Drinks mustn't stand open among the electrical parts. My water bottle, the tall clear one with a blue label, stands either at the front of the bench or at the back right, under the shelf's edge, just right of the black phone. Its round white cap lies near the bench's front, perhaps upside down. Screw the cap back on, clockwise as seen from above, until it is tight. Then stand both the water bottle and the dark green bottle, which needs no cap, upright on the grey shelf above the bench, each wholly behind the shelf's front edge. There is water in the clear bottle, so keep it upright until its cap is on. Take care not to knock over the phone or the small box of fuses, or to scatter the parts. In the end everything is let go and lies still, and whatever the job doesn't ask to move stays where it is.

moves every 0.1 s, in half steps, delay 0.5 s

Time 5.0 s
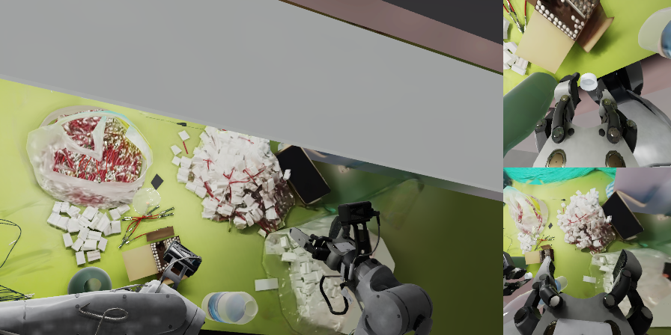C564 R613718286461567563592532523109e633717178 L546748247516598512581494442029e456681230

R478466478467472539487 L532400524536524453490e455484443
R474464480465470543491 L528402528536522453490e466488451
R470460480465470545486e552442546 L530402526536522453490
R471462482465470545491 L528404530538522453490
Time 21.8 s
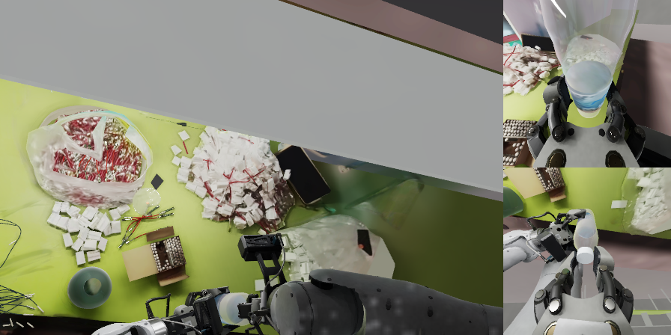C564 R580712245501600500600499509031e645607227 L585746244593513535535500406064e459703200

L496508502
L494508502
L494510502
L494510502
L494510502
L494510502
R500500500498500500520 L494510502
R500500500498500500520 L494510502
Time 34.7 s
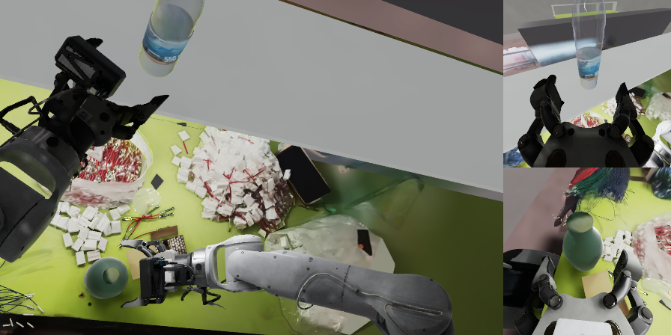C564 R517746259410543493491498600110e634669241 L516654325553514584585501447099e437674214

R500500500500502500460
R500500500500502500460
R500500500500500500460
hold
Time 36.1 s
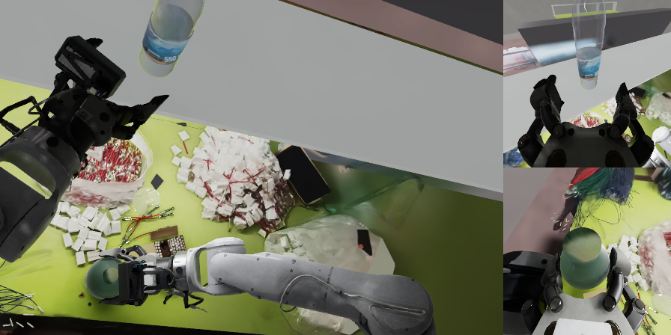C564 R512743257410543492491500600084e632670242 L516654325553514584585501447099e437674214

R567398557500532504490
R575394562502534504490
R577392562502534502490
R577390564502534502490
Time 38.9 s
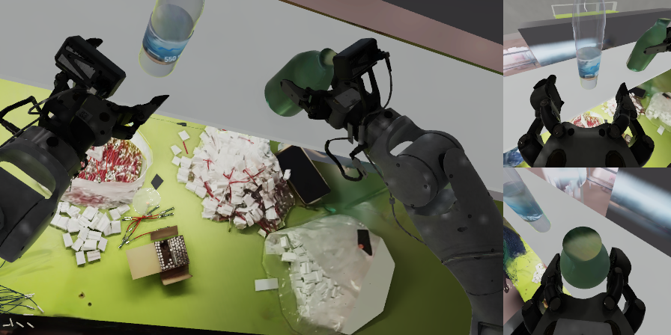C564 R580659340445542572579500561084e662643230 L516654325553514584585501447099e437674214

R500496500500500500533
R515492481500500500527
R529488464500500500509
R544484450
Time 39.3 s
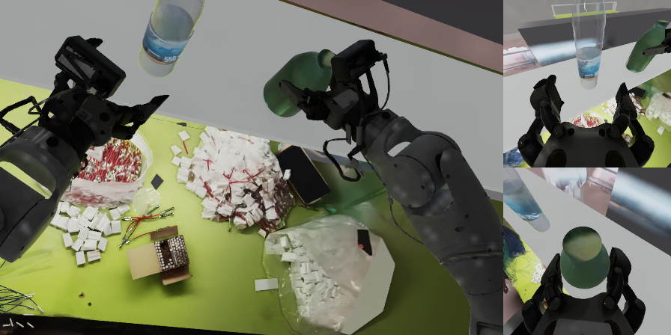C564 R579659340445542572579500561084e662643230 L516654325553514584585501447099e437674214

R552482442
R552482442
R550482446
R539486459
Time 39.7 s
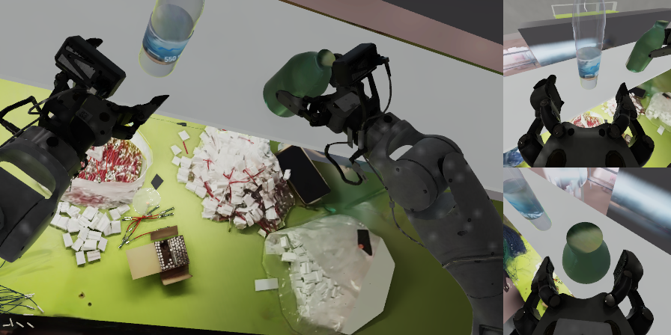C564 R581658336444542572579500562115e665643227 L516654325553514584585501447099e437674214

R528490472e520512470
R513496485e509512487
R504502496
R500504500
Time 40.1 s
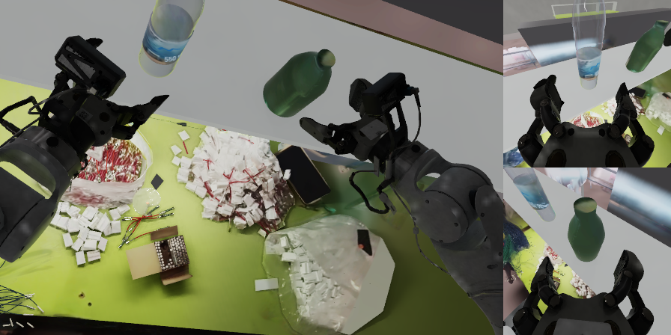C564 R590655325444542572579500562115e673644218 L516654325553514584585501447099e437674214

hold
hold
hold
hold
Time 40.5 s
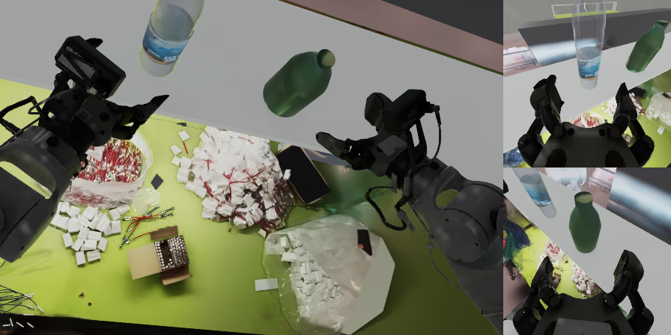C564 R594654321445542572579500561115e676645213 L516654325553514584585501447099e437674214

hold
hold
hold
hold
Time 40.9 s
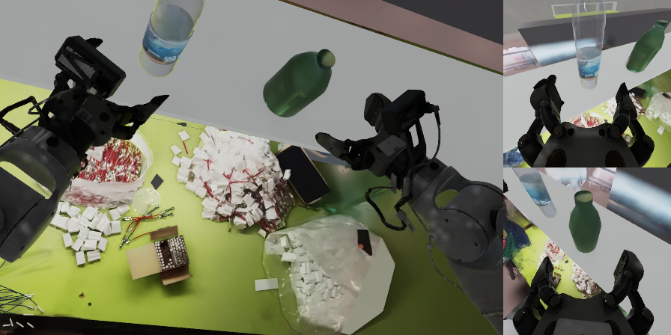C564 R594654321445542572579500561115e676645213 L516654325553514584585501447099e437674214

hold
hold
hold
hold
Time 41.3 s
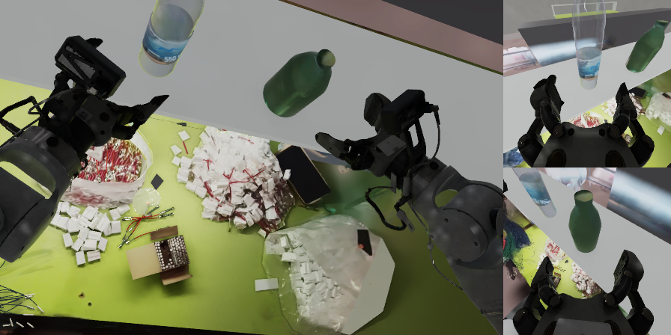C564 R594654321445542572579500561115e676645213 L516654325553514584585501447099e437674214

done
